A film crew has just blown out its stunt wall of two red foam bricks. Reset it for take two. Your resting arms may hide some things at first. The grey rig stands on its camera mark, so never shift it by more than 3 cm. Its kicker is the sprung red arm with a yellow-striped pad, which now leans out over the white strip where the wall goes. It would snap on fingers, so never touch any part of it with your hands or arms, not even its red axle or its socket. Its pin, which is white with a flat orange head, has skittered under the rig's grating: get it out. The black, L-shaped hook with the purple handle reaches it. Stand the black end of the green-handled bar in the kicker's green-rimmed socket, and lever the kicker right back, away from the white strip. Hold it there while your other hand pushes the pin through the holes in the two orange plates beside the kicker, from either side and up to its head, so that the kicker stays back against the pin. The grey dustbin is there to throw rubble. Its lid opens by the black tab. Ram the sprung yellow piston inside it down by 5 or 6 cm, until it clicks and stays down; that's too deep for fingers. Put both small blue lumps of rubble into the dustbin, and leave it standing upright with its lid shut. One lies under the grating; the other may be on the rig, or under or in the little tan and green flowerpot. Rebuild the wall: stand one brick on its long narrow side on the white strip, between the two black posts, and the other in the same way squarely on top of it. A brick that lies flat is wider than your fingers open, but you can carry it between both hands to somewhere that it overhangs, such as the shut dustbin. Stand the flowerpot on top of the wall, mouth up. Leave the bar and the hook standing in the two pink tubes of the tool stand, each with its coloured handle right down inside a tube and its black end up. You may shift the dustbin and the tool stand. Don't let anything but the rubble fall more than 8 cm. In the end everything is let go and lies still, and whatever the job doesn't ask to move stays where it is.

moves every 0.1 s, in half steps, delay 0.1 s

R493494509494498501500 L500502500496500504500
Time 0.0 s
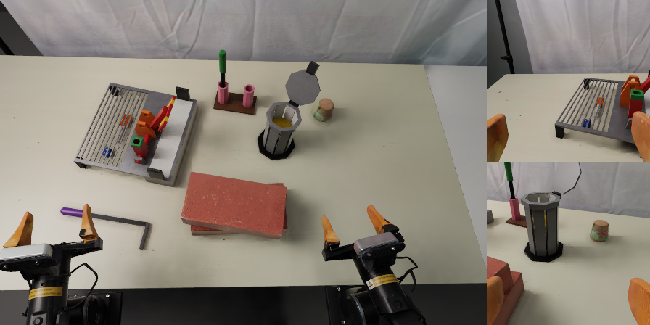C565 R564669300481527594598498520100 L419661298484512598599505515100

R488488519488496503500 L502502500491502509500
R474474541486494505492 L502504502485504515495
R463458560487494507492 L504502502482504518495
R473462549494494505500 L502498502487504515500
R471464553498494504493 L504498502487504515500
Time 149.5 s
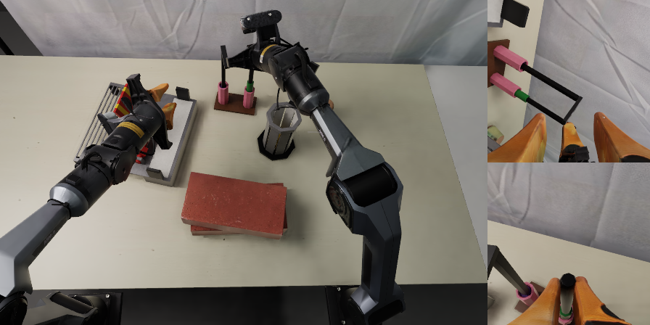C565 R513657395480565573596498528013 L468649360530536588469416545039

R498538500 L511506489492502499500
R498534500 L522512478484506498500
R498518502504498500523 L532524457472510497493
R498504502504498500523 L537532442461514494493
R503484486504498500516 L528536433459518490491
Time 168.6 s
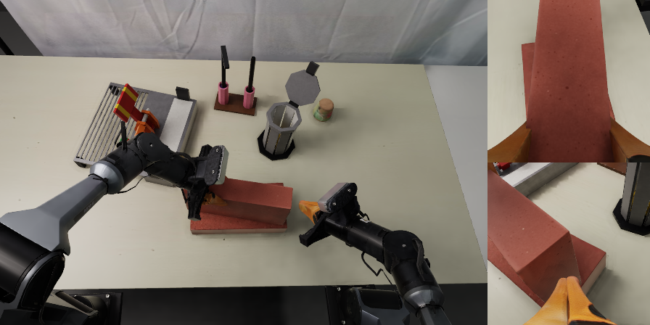C565 R541676305442561554577519561000 L500678311566575491488499401045

L503502492498500500460
L501500494498500500460
L502480496
L500460496
L494434503500494500490
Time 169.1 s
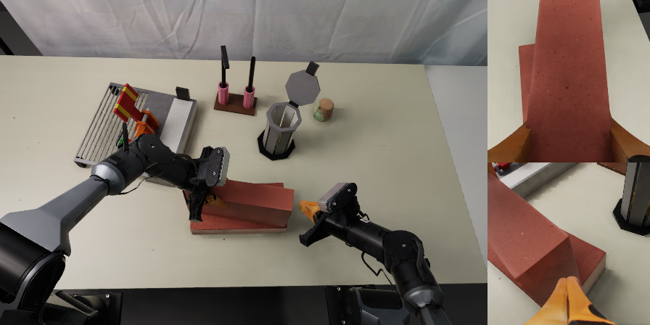C565 R541676305442561554577519561000 L501678310566575490488497401045

L489414511504490500490
L482406524508480499490
L473406531508472501490
L475434529506478501490
L467440535506472501490
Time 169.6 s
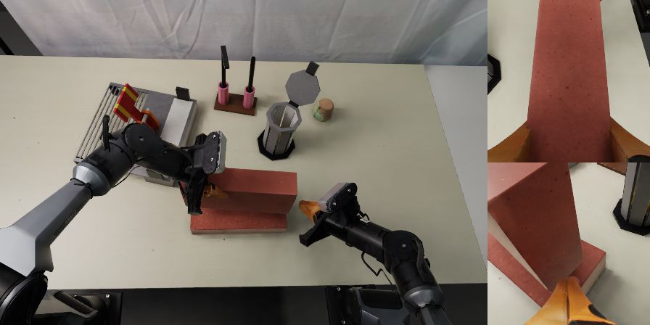C565 R541676305442561554577519561000 L500664312567575498499498400045

L462440544506464501490
L453440555504456502490
L450442561504452502490
R487488507502498502514 L448452565504450502490
R473478517503498506510 L448458567504448502490
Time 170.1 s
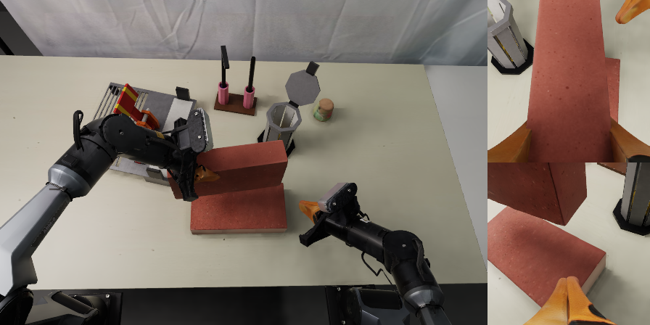C565 R540676305442561554576519562002 L494655319564576512522497403045

R457462530503496510520 L448464567504450502490
R446452543501498514513 L448468565504454502490
R455462538499498512507 L457472552506464501490
R453462539497500512512 L459476550506466501490
R448460541497498512512 L457480552506464501490
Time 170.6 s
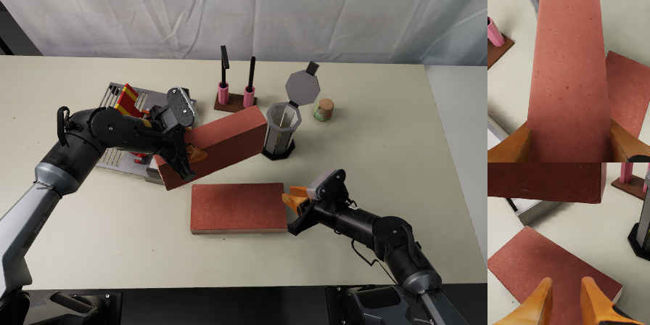C565 R532670309436556553573522565024 L487653328557578526548495412045

R447460539497498512506 L459478552508466499490
R446458541499500514508 L453482559508462499490
R442460546499500514507 L446486565506458501490
R459470534499500510500 L457488552506466501490
R466476527501500508500 L453494557506464501490
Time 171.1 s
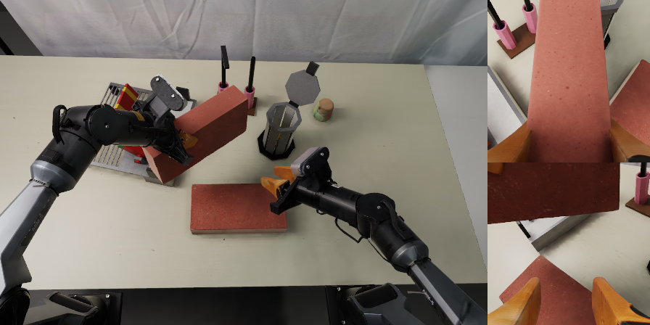C565 R521662318431551551570529566042 L479653336548579538568494427045

R470478523501500506500 L448498561506460501490
R478484518 L440504568506452499490
R487488511 L436508570508450499490
R495496507 L438512566510452501490
R496496504 L441514558510456501490
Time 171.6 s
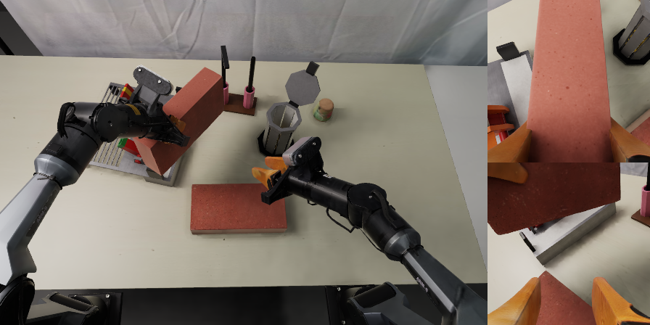C565 R516659321429549551569531566042 L471656346535580549585494448045

R496496504 L452512549508464501490
R496496504 L460508542510470501490
R498498504 L465506535510476501490
L471504531512480501490
L477502528512482503490
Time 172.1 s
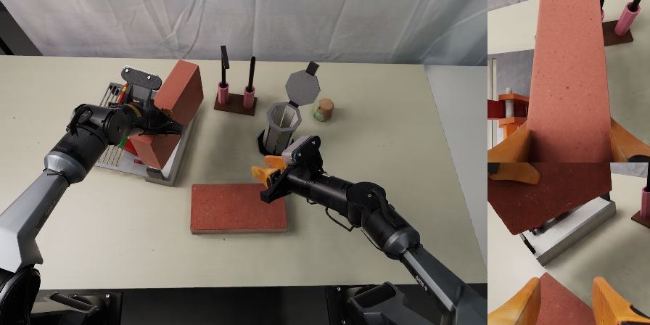C565 R516659321429549551569531566042 L464662352523579556595495468045

L480496524510486503490
L486496521510488501490
L492498519512490501490
L496500518512490501490
L496498518512492501490
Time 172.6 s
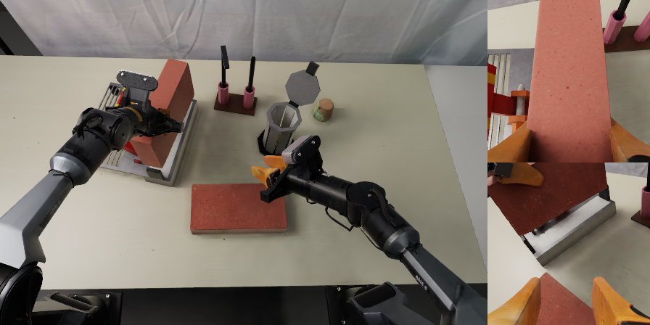C565 R516659322429549551569531566042 L461665354517578560597496477045

L496492516510494501490
L495488515510498501490
L497486514510500501490
L497484512508502501490
L497484512508500501490
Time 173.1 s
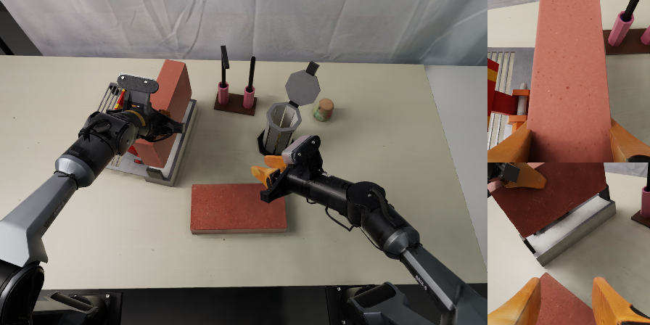C565 R516659322429549551569531566042 L461666355515577562598497481045

L497484512508500501490
L497484512508500501490
L499486508
L501490506
L500492504
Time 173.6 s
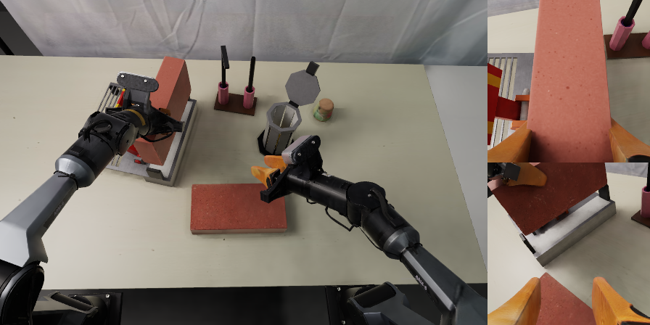C565 R516659322429549551569531566042 L461665356514576564598498480045

L500494502
L500496500
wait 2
L500506498
L499512494500498502490
L499512494
L499512494
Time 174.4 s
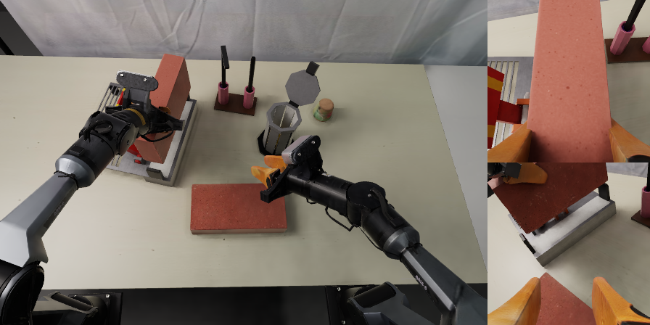C565 R516659322429549551569531566042 L461665357513575565598499481045

L499516494
L499522494
L501528494
L502532496
L502538496
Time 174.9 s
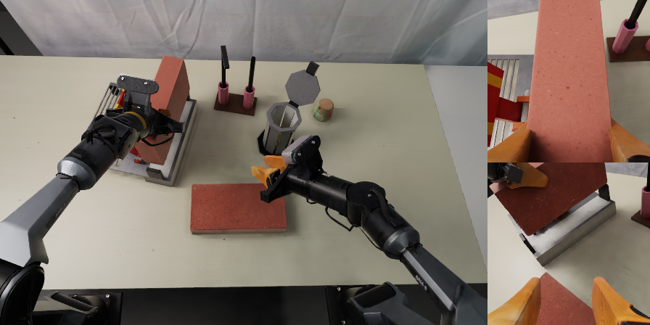C565 R516659322429549551569531566042 L460667357513574566598499482045

L502544496
L502550496
L502552496
L502554496
L499558490492502503490
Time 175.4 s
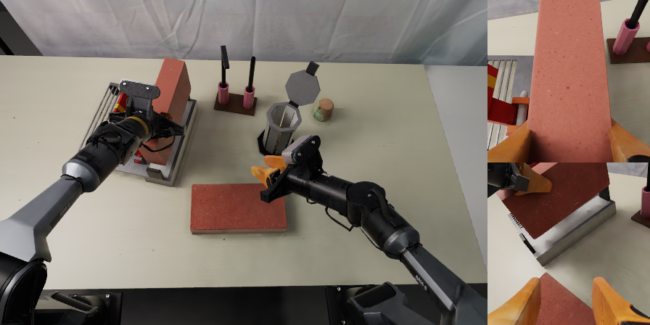C565 R516659322429549551569531566042 L461670358514572568598499482045

L497560486488500503490
L495562484486500505490
L492562483486498505490
L492566483484498505490
L492568481484498505490
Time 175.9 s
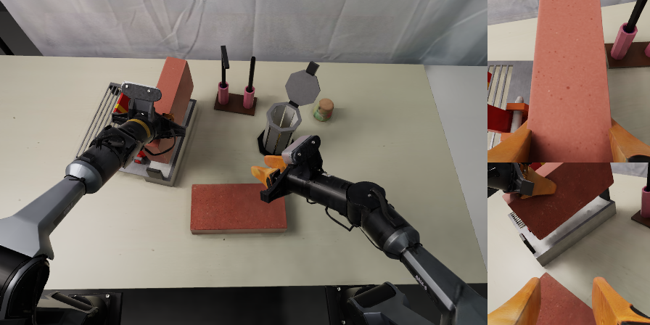C565 R516659322429549551569531566042 L462672359515569571598498480045

L490570479483498508490
L490568479483498508490
L490564477481498508490
L490564477481498508490
L490564475481498508490
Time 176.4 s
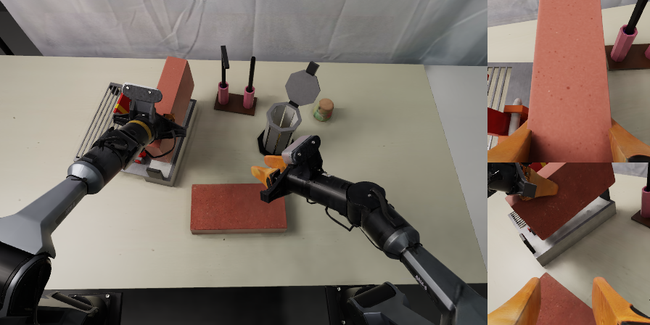C565 R516659322429549551569531566042 L462672360516568572598498480045

L488562477481498508490
L488556479482498506490
L489542485486498505490
L489530487490498503490
L489526489490498503490
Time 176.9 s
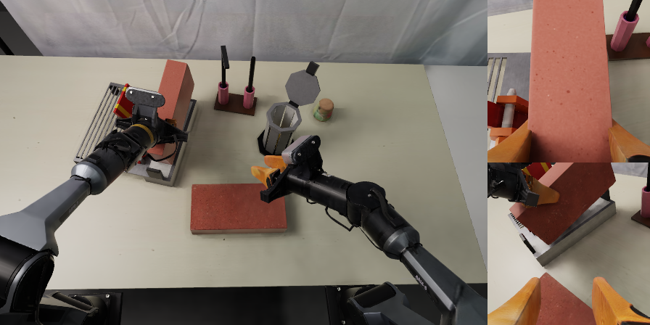C565 R516659322429549551569531566042 L462676358516570569598498479045

L489526489490498503490
L491524491492498503490
L491522491492498503490
L493522491492498503490
L493522491492498505490
L491522491492498503490
L489520491492496503490
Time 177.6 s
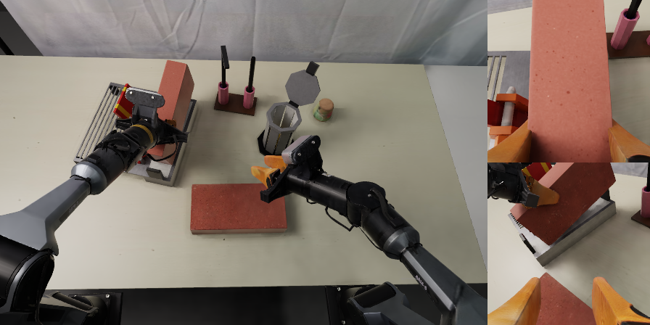C565 R516659322429549551569531566042 L462677358516571569598498479045

L489520491492498505490
L491520491492498503490
L491520491492496503490
L491520493492498503490
L491520493492498503490
L489510491492498505490
L491498489492498503490
L486492483486496503490
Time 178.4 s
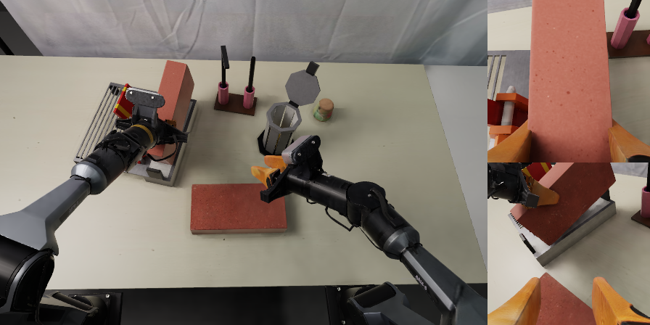C565 R516659322429549551569531566042 L462677358516571568598498479045

L482488476480496504490
L479486468478496504490
L476486464476496504490
L479490472482496502490
L482494480488496501490
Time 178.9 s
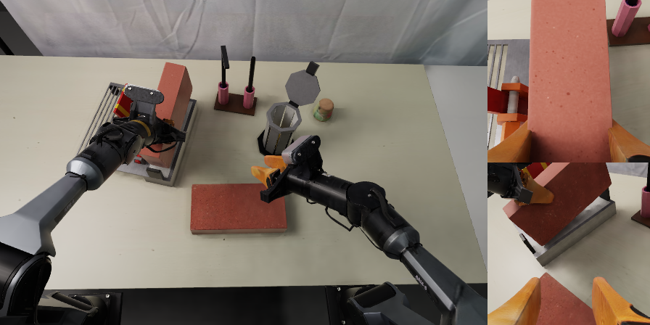C565 R516659322429549551569531566042 L461675355514578561598499479045

L485494485494496501490
L487492489496496500490
L489490491
L489490493
L492486499
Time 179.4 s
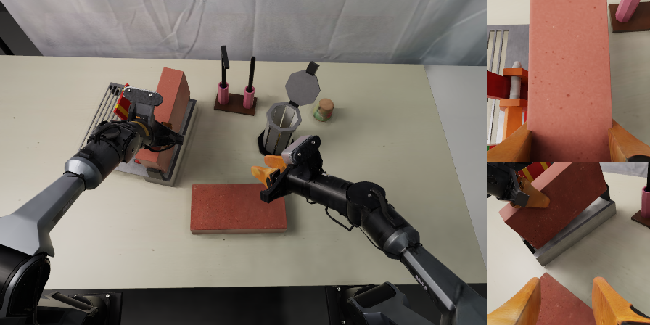C565 R516659322429549551569531566042 L460677352512581557598499480045

L496482502
L498484502
L500484502
L500486502
L502490502
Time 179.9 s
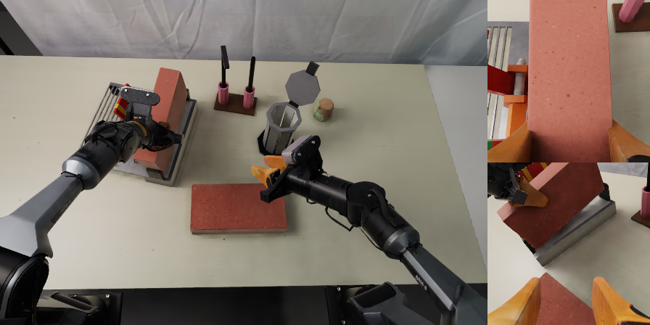C565 R516659322429549551569531566042 L459676352512582557598498482045

L502492504
L502494504
L502496504
L502496504
L502496504
L502496504
L502496504
L502498502
hold
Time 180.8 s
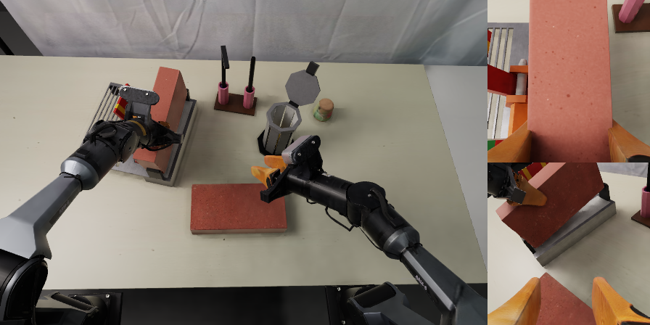C565 R516659322429549551569531566042 L458675352512581557598498482045

hold
L504504504496500498490
L509508509490502499490
L509514511484502500490
L509522513482500500490
L507518511488498499490
L507518511490498499490
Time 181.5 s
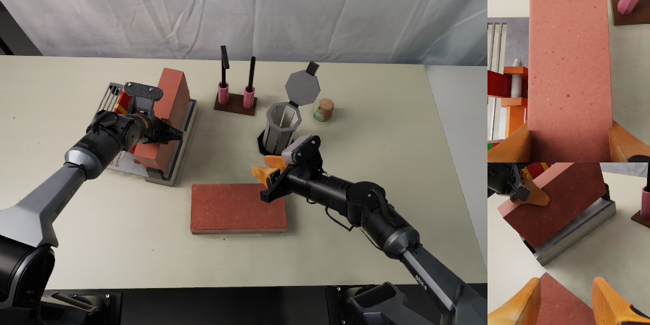C565 R516659322429549551569531566042 L459676353512586550598499480045

L505520512488498501490
L505520512488498501490
L505522512490498499490
L505522510494498499490
L503520508
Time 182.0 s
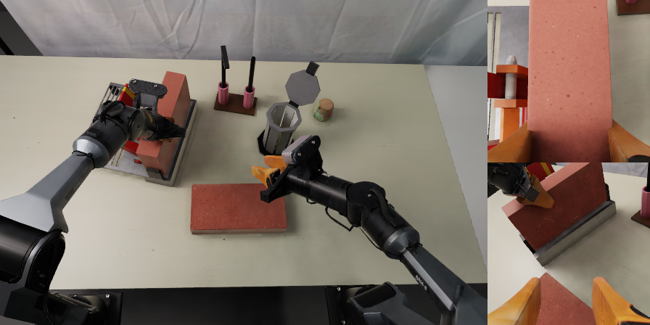C565 R516659322429549551569531566042 L460679354510589544598499481045

L503514508
L503510508
L503508506
L503508508
L503506508
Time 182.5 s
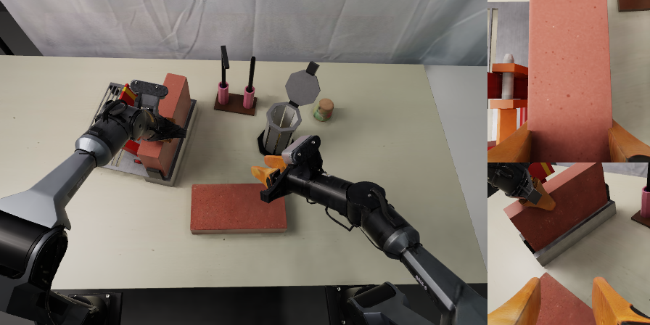C565 R516659322429549551569531566042 L460681354510590543598499481045

L503506506
L503502506
L503502506
L500500504
hold
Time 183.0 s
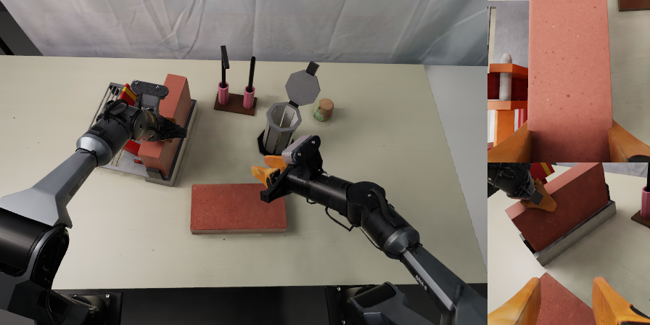C565 R516659322429549551569531566042 L460681355510590542598498481045

hold
hold
hold
R504504504492502503500 L500500502500500500528
R511510505484506505500 L500500500500500500528
R521522508473512507500 L497482492500500500522
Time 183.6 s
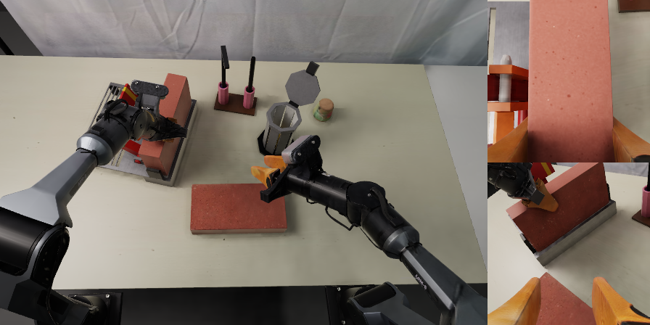C565 R516659322429549550569533565042 L460682355510590542598498481059

R529532511465516507500 L496462482
R535540509458520506493 L493444473
R537544507456520506493 L493430467
R538546502456520506493 L496424462506500499500
R538548500456520506500 L498424460510498497500
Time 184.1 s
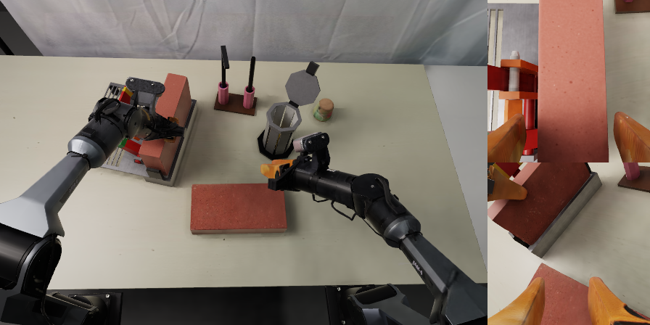C565 R522666323432558545573551545035 L460674352510590543598497482071

R538548496456522506494 L503426451520496494492
R538548494456522504500 L508432439525496492492
R537548490456522504495 L512448435527496489491
R537548488456522504500 L512458439529498487495
R535546489456522506495 L510476441527498487492
